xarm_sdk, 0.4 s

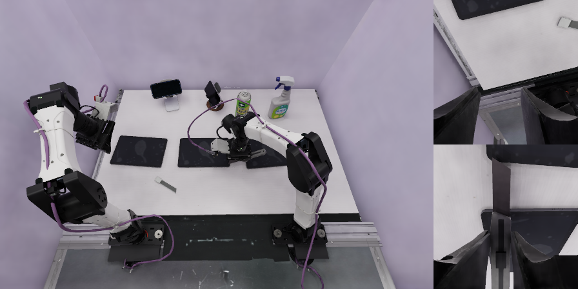R 303 -112 67, 1 5 -100, 100 7 1, 23. L 257 406 231, 24 -8 -97, -29 -96 1, 45. Camera -112 9 857, 52 -1 -86, -1 -100 0
right.set_servo_cartesian([302.5, -112.2, 67.1, 179.3, -2.9, 94.3])
right.set_gripper_position(223)
left.set_servo_cartesian([257.2, 405.8, 231.0, 179.6, -14.4, -16.8])
left.set_gripper_position(445)

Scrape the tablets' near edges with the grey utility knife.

right.set_servo_cartesian([310.6, -104.4, 70.0, 177.8, -1.1, 91.9])
right.set_gripper_position(0)
left.set_servo_cartesian([257.3, 406.1, 230.8, 179.6, -14.3, -16.8])
left.set_gripper_position(456)
